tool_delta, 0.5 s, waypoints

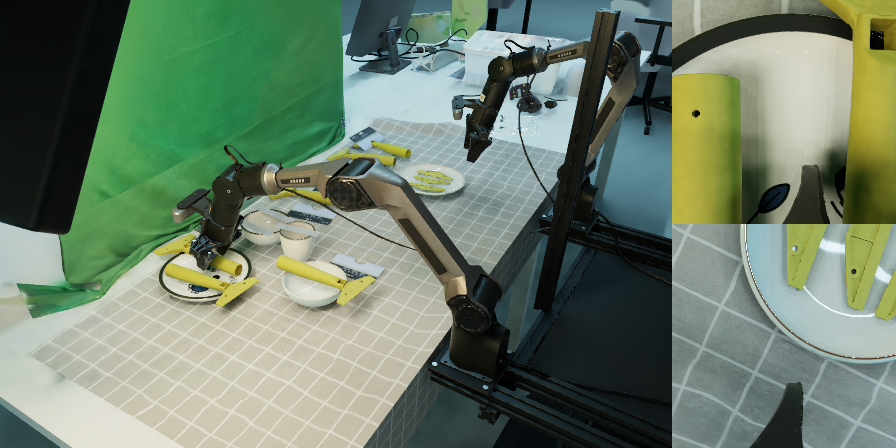R 342 635 1421, -25 97 1, 9 1 100, 73. L -263 711 1053, -33 91 25, 52 -5 85, 53. Camera 746, 0 52 86, 100 0 0

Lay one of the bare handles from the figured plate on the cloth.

R500500500500500500499 L503501491500500500462
